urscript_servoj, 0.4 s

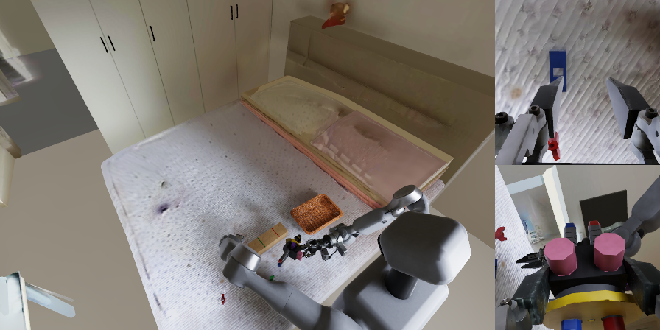R joints -2 31 -85 101 -41 13 48, 355 3 278, 26 97 3, 8 -6 99, 64. L joints -43 -69 128 -74 -92 24 31, 499 235 112, -7 -12 -99, -85 -51 12, 40. Camera 41 520 1495, 56 -40 -73, -58 -81 0
servoj([-0.0282, 0.5375, -1.4912, 1.7594, -0.7183, 0.2290, 0.8335]) # right
rq_move(70) # right
servoj([-0.7459, -1.2033, 2.2390, -1.2884, -1.6013, 0.4109, 0.5464]) # left
rq_move(139) # left

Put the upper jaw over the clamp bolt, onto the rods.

servoj([-0.0551, 0.5200, -1.5071, 1.7994, -0.6063, 0.2509, 0.7864]) # right
rq_move(128) # right
servoj([-0.6564, -1.2468, 2.2577, -1.2342, -1.5829, 0.4129, 0.4245]) # left
